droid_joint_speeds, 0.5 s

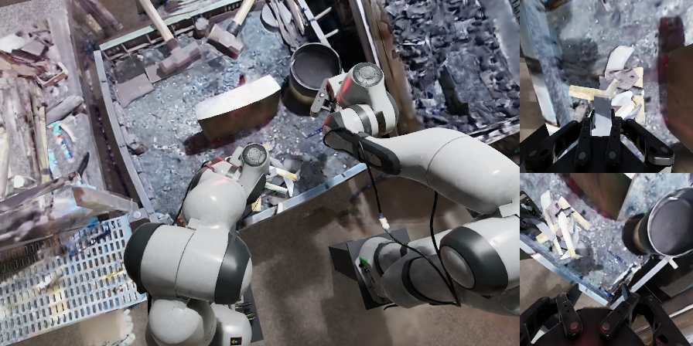R joints 18 -1 -11 -139 -1 138 -43, 480 -242 290, 0 0 -100, 76 -64 0, 90. L joints -18 22 -12 -142 12 163 -131, 401 52 128, 0 0 -100, 100 1 0, 36. Camera 198 92 1304, 18 -5 -98, -25 -97 0

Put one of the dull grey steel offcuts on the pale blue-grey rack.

[0.00, 0.00, 0.00, 0.00, 0.00, 0.00, 0.00, 0.00, 0.02, 0.00, -0.02, 0.00, 0.02, 0.00, -0.02, 1.00]
